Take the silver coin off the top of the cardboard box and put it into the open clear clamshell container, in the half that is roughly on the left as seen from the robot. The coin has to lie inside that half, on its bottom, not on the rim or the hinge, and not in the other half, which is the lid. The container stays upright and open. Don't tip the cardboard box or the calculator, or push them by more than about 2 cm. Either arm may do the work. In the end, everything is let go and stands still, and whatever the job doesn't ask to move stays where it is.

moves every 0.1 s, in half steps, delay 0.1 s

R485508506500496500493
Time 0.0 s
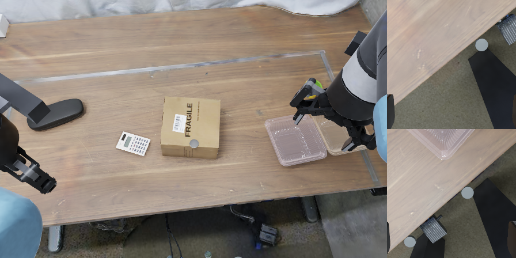C563 R559622307499600500581501441085 L432623290500600499583499444085

R470514509500492500493
R434534522500484500486
R402554531500476500486
R368578541498468500483
R344594548498462500486
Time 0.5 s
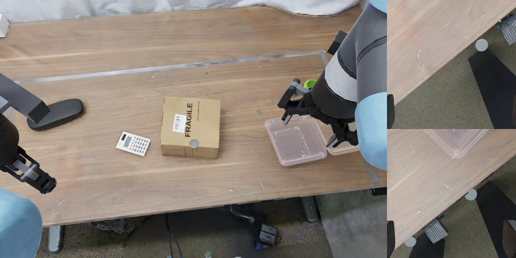C563 R552624309499600501584501446076 L432623290500600499583499444085

R332610550498458500483
R326622551498456500486
R326634549498456500483
R330642548498456500486
R343646542498456498483
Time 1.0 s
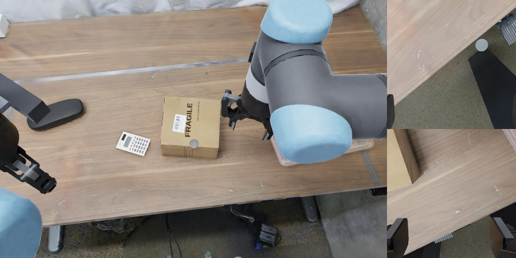C563 R528640318499600501594501466059 L432623290500600499583499444085

R356648538498458498486
R382636530498464498483
R405622521498468498486
R433594513498478500491
R456570507498484500493
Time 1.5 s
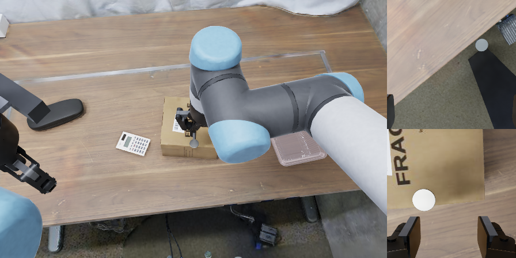C563 R507659324500600501599500485041 L432623290500600499583499444085

R473546502498490500500
R486530498498494500500
R493520495
R497514493
R499510494
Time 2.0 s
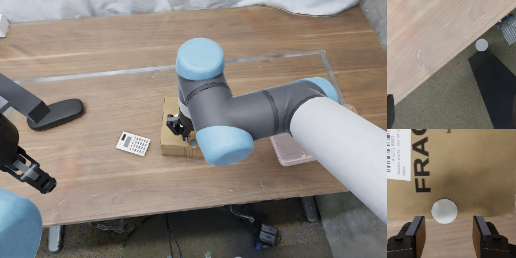C563 R503666326500600501600500491036 L432623290500600499583499444085

R499508494
R501508494
R501506496
R501506496
R501504496
R501504496
R501504496
R501504496
R501504496
R500504498
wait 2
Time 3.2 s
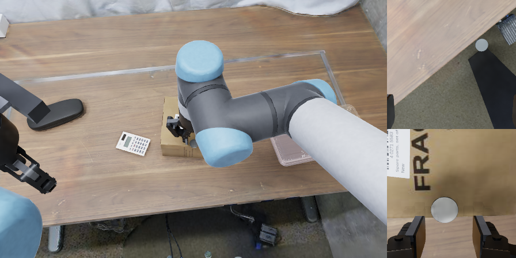C563 R503667325500600500600500491036 L432623290500600499583499444085

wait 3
R498504502
R497508504
R495514505
R495516507
R495518505
R497520506
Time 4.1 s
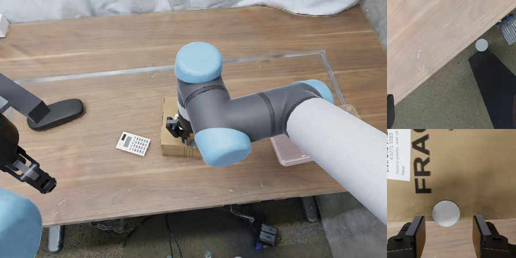C563 R503668325500600500600500491036 L432623290500600499583499444085

R497522504
R498522502
R498520500
R500518500
R500514500
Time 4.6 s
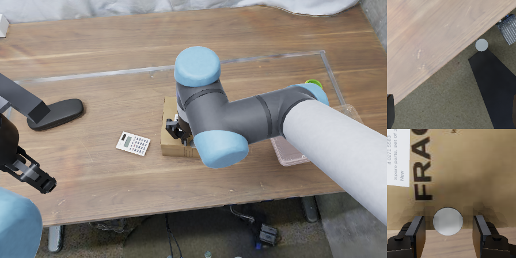C563 R502671326500600500600500491036 L432623290500600499583499444085

R500512500
R500508500
R500506500
R500500500
hold
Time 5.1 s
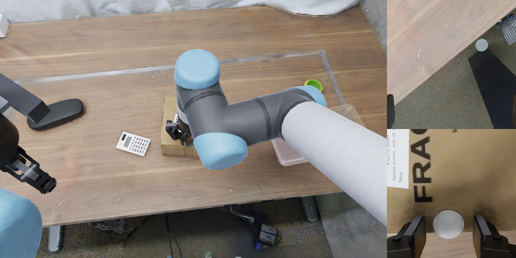C563 R502673326500600500600500491036 L432623290500600499583499444085

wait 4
R500498500500500500464
R500498500500500500464
R500498500500500500464
hold
R500498500500500500473
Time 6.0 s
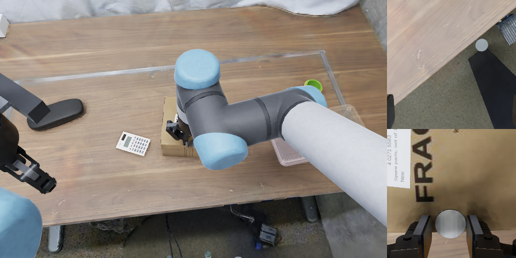C563 R502673326500600500600500491025 L432623290500600499583499444085

R498492500500500500478
R498492500500500500478
R498492500500500500478
R498492500
R498492502
R498492502
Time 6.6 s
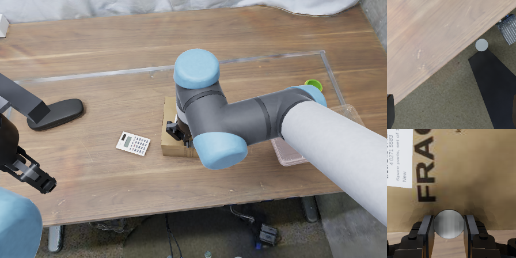C563 R502673326500600500600500492022 L432623290500600499583499444085

R498494502
R500476502
R500460502
R527430506
R555404509
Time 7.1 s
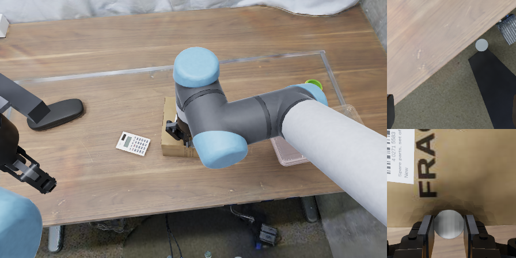C563 R502671325500600500600500492022 L432623290500600499583499444085

R609416516
R655436519
R691468523
R713494522
R723516522
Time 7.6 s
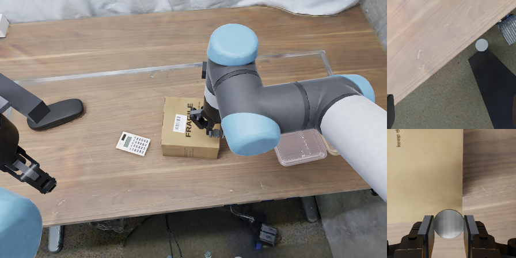C563 R519661328500600500600500492022 L432623290500600499583499444085

R728530521
R724544520
R718552519
R692558517
R668564515
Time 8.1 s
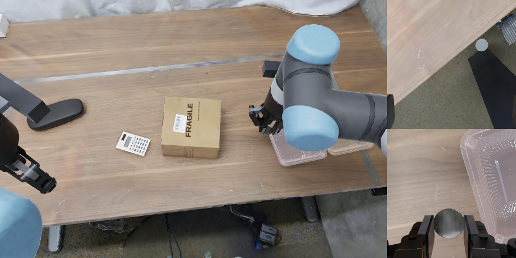C563 R552665332500600500600500492022 L432623290500600499583499444085

R624556510
R586548506
R552532502
R528520501
R516512501
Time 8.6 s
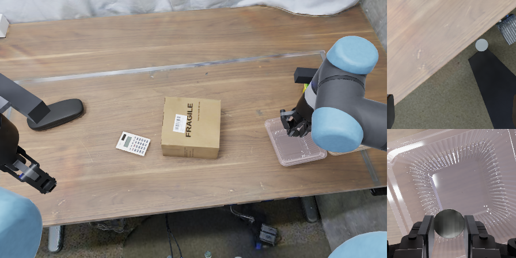C563 R569672333500600500600500492022 L432623290500600499583499444085

R508508499
R504504501
R502504500
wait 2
R506510501
R510520500
R514538500
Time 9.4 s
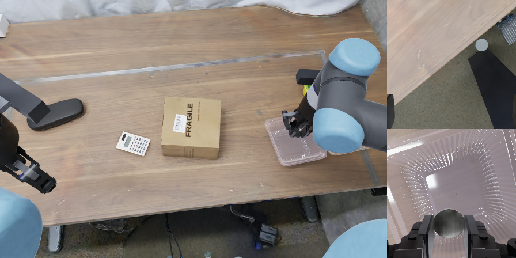C563 R571674333500600500600500492022 L432623290500600499583499444085

R516554501
R514566500
R512574502
R510574502
R508574501
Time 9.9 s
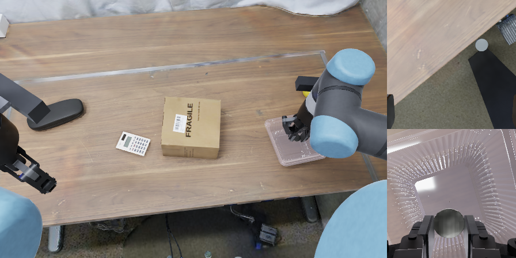C563 R573682334500600500600500492022 L432623290500600499583499444085

R506564499
R504554499
R502540498
R502528498
R502518498
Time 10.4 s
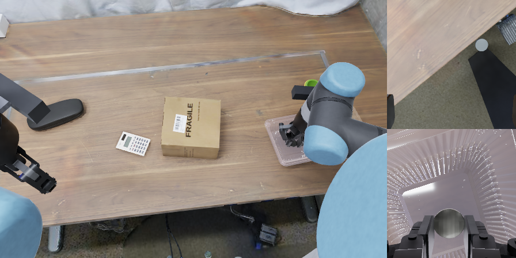C563 R574691334500600500600500492022 L432623290500600499583499444085

R502510498
R502506498
hold
R500502500500500500518
R500502500500500500518
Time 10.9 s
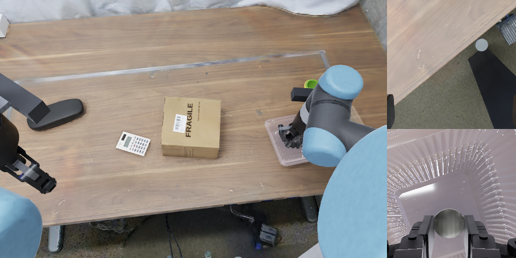C563 R574692334500600500600500492022 L432623290500600499583499444085

R500502500500500500518
R500502500500500500518
R500502500500500500516
hold
hold
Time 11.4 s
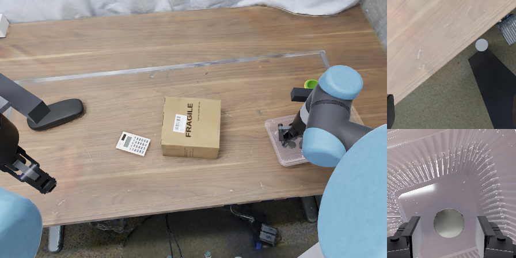C563 R574693334500600500600500492040 L432623290500600499583499444085

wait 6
R500484500
R500470500
R500444500
R502418502
R502402502
R502390502
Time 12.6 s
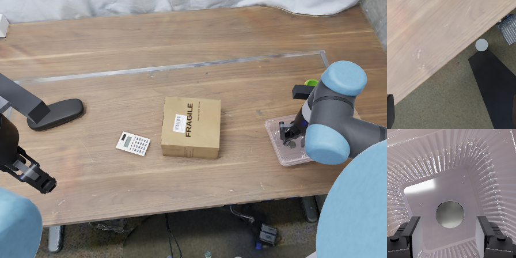C563 R573688333499600500600501492040 L432623290500600499583499444085

R502396502
R502402502
R501424504
R501442504
R501462504
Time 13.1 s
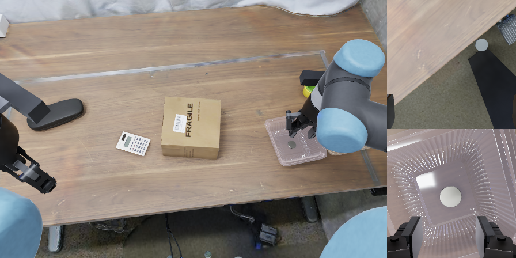C563 R573674333499600500600501492040 L432623290500600499583499444085

R501474504
R501484504
R501488504
R501490504
R501492504
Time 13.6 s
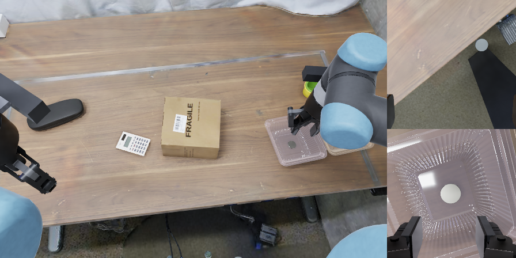C563 R573671333499600500600501492040 L432623290500600499583499444085

R501492504
R502494502
R502494502
R502496502
R502496502
R502496502
R502496502
R502496502
R502496502
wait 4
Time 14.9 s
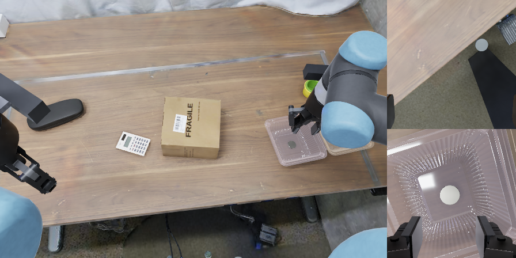C563 R574670334500600500600500492040 L432623290500600499583499444085

hold
hold
hold
hold
hold
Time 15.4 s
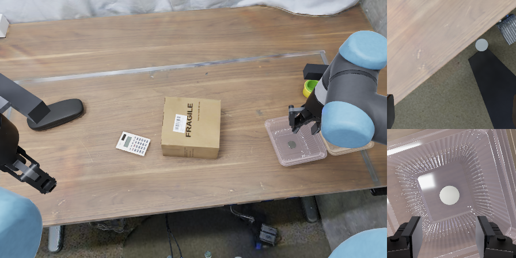C563 R574670334500600500600500492040 L432623290500600499583499444085

hold
hold
hold
hold
hold
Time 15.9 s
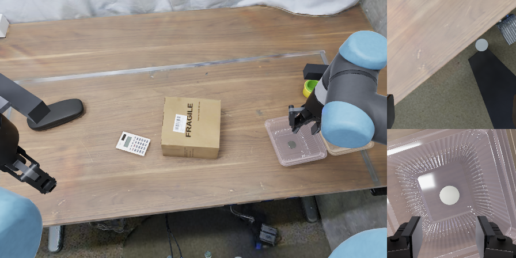C563 R574670334500600500600500492040 L432623290500600499583499444085

done
